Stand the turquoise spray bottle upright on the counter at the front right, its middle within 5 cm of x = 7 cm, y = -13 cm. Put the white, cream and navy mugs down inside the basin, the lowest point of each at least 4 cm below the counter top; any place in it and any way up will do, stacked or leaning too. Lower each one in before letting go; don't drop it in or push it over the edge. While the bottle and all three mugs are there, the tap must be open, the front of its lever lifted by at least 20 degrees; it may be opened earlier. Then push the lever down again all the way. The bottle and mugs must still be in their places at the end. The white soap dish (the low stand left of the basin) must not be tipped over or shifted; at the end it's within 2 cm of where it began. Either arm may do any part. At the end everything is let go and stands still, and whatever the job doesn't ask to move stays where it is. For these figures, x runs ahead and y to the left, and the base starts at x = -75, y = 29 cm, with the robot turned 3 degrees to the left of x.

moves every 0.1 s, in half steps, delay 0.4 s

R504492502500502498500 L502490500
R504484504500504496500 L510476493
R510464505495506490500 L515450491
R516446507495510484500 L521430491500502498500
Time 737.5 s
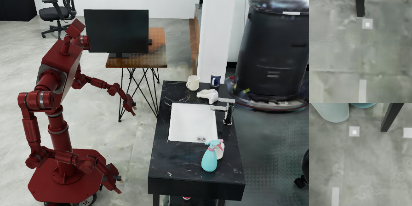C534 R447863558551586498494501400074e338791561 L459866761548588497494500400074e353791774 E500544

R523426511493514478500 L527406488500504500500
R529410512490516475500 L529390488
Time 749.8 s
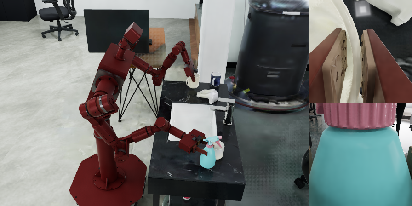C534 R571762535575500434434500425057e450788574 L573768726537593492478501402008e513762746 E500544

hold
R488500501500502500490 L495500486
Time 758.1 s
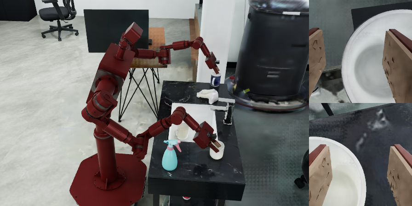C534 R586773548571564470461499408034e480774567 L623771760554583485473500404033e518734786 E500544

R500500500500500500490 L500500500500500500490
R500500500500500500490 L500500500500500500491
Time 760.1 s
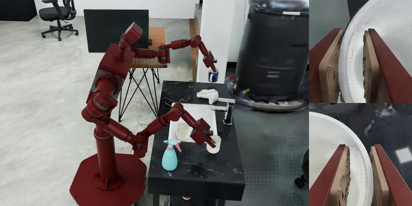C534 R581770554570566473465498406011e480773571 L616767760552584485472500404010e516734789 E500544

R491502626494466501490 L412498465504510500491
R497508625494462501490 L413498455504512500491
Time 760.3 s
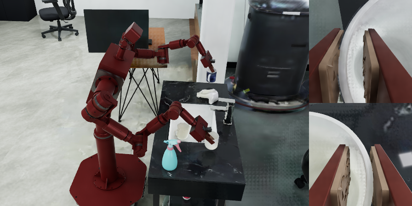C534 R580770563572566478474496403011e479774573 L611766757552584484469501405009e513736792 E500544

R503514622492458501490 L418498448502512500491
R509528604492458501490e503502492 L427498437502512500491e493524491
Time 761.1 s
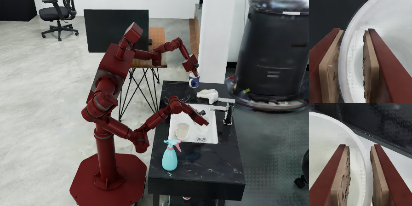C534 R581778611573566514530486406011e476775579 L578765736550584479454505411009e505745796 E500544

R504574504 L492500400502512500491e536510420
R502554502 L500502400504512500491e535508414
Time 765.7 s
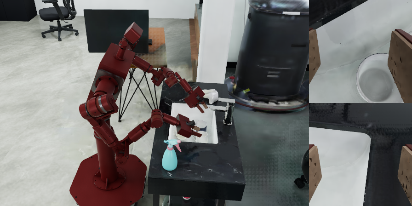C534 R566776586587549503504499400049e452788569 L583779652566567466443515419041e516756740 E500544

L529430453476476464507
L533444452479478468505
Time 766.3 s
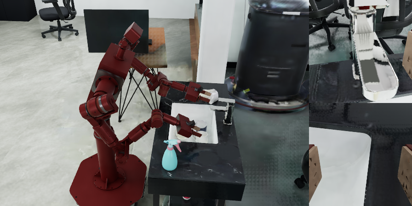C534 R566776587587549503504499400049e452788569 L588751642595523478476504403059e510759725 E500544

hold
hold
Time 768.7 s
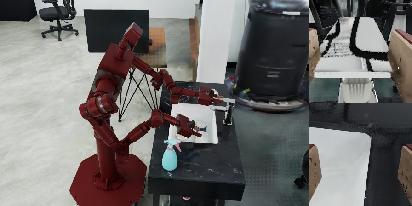C534 R566776587587549503504499400049e452788569 L606750636597515482481501402040e515748717 E500544

L508484497502500524500
L504490498501500512490e507460491
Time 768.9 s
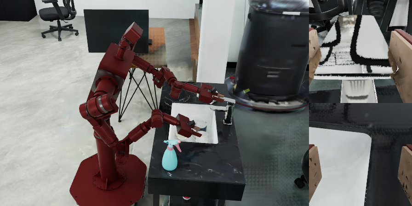C534 R566776587587549503504499400049e452788569 L607748635594530483481502402040e518741715 E500544

L500494498e506480499
L502498502500498500504
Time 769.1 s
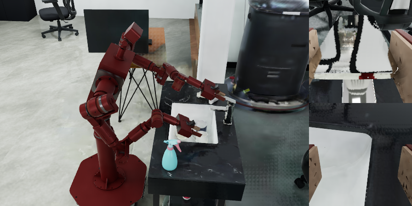C534 R566776587587549503504499400049e452788569 L608745635588544483481501402040e520733712 E500544

hold
L500498500498500500490
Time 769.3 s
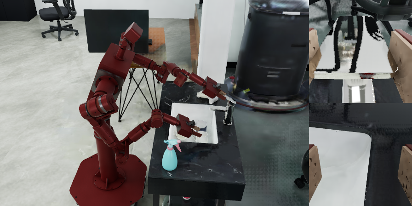C534 R566776587587549503504499400049e452788569 L608744635584551484481501402040e521729710 E500544

hold
L500500500500500500504
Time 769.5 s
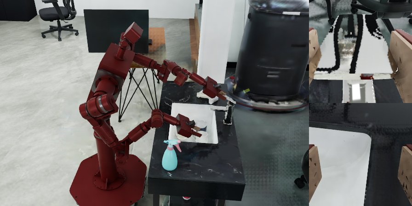C534 R566776587587549503504499400049e452788569 L608745635584552484481501402040e521727710 E500544

hold
L500500498500500500490
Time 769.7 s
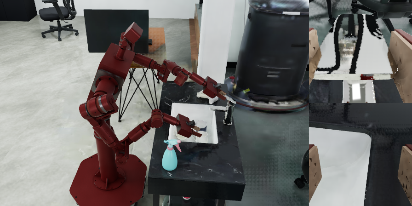C534 R566776587587549503504499400049e452788569 L608745635584552484481501402040e521727710 E500544

L496504500497500488490
L494508503496500478504
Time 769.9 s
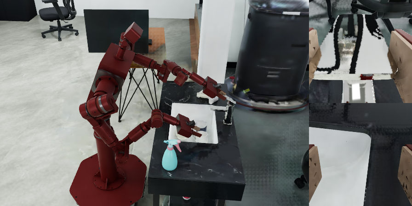C534 R566776587587549503504499400049e452788569 L608745635584552484481501402040e521727710 E500544

L490518503494500462500
L486526503491500449490
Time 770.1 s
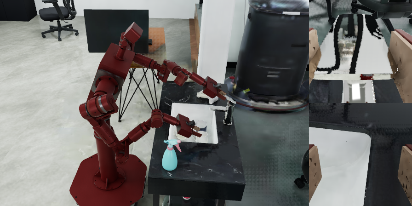C534 R566776587587549503504499400049e452788569 L608745635584552484481501402040e521727711 E500544

L484534504490502445490e485566534
L488536503490502447504e480552518
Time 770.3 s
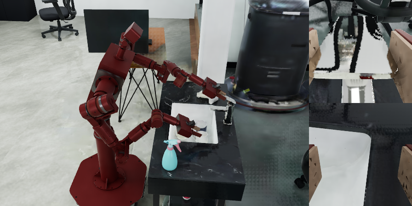C534 R566776587587549503504499400049e452788569 L608745635587547484482500402040e521730712 E500544

L494528503494500460500
L496522500497500474490
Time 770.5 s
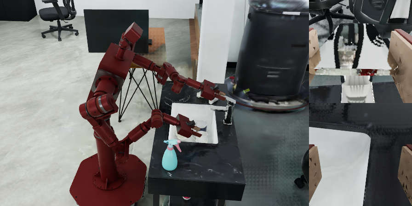C534 R566776586587549503504499400049e452788569 L607746635594531483482500402040e520736715 E500544

L498510500501500488490
L500504500504500498504
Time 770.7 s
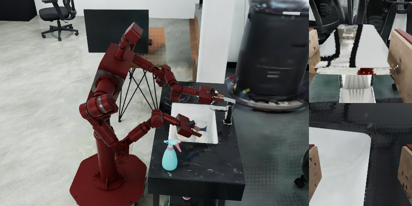C534 R566776587587549503504499400049e452788569 L606748636598510482482499402040e518743718 E500544

L500504502
L500504500502500500490
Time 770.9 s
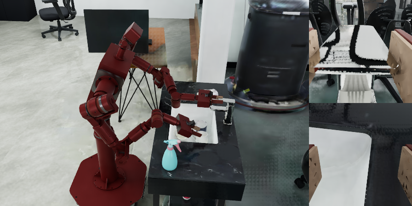C534 R566776587587549503504499400049e452788569 L605750636598495482482499402040e516747718 E500544

L500504500
L500504500502500502504
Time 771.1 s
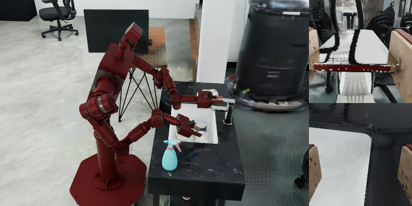C534 R566775587587549503504499400049e452788569 L605750636598492482482499402040e516747718 E500544

L500504500
L500504500502500502490
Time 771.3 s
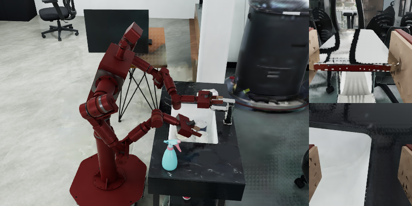C534 R566775587587549503504499400049e452788569 L605750636598492482482499402040e516747718 E500544

L500506500
L500506500500500500523
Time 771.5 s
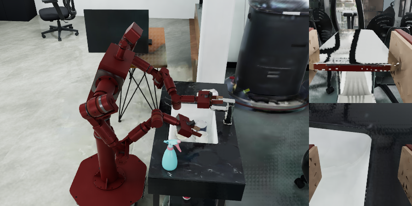C534 R566775587587549503504499400049e452788569 L605750636598491482482499402040e516747718 E500544

L500504500500500500523
L500502500500500500508
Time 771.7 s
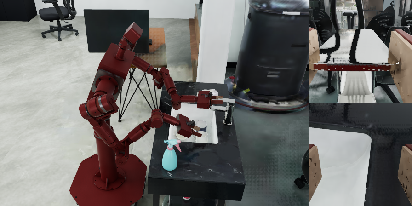C534 R566775587587549503504499400049e452788569 L605750636598492482482500402040e516747718 E500544

hold
hold
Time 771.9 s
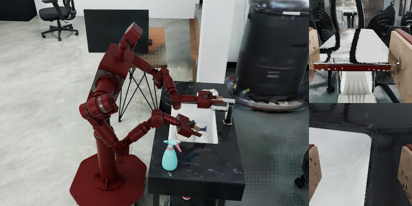C534 R566775587587549503504499400049e452788569 L606751636598492482482500402047e516747718 E500544

hold
L486494503501500506500
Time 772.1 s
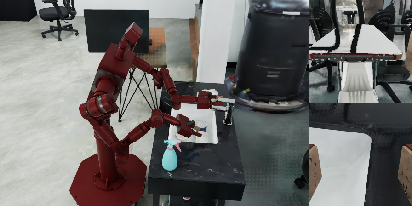C534 R566775587587549503504499400049e452788569 L606751636598492482482500402062e516747718 E500544

L474490505503500510500
L455480511502500520500
L435470515503500528500
L447476512502500522500
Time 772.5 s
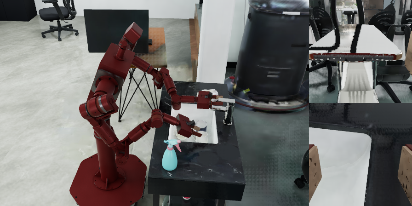C534 R566775587587549503504499400049e452788569 L605751636598493482482500402062e516748718 E500544

L467486508501500514500
L486494503501500506500
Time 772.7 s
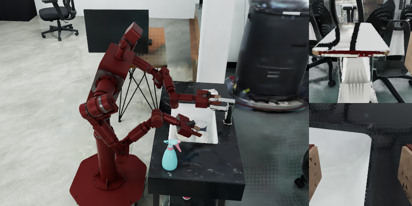C534 R566775587587549503504499400049e452788569 L601750636598499481481501402062e516748720 E500544

hold
hold
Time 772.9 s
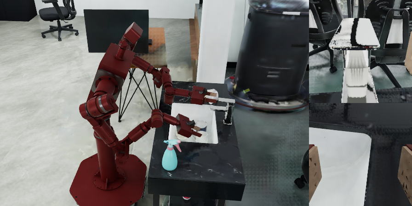C534 R566775587587549503504499400049e452788569 L594748638598509481481501402062e517748722 E500544

hold
hold
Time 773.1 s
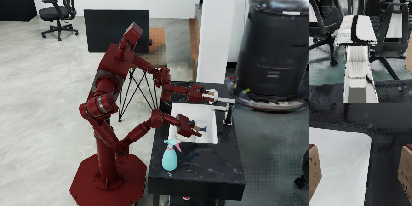C534 R566775587587549503504499400049e452788569 L591746638597513481481501402062e518747723 E500544

hold
hold
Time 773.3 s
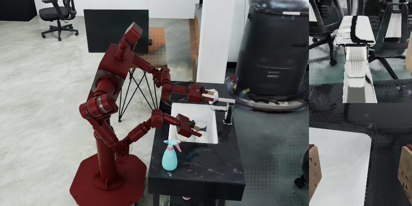C534 R566775587587549503504499400049e452788569 L591746638597513481481501402062e518747723 E500544

hold
hold
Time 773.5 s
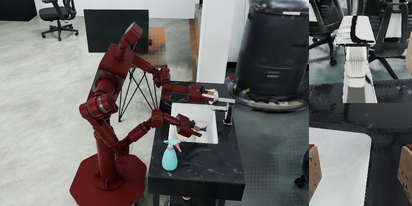C534 R566775587587549503504499400049e452788569 L591746638597513481481500402062e518747723 E500544

hold
hold
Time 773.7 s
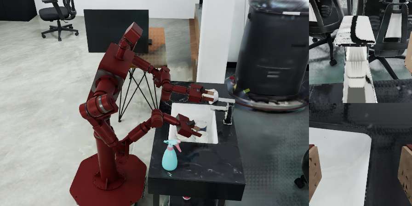C534 R566775587587549503504499400049e452788569 L591746638597513481481500402062e518747723 E500544

hold
hold
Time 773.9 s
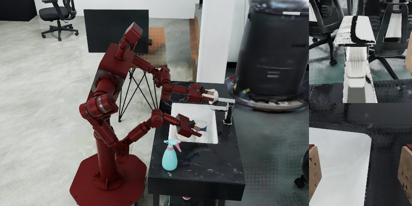C534 R566775587587549503504499400049e452788569 L591746638597513481481500402062e518747723 E500544

hold
hold
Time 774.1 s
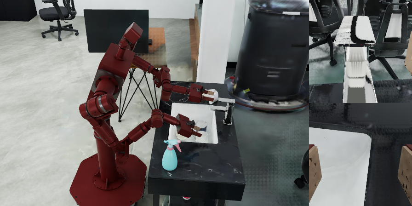C534 R566775587587549503504499400049e452788569 L591746638597513481481500402062e518747723 E500544

done
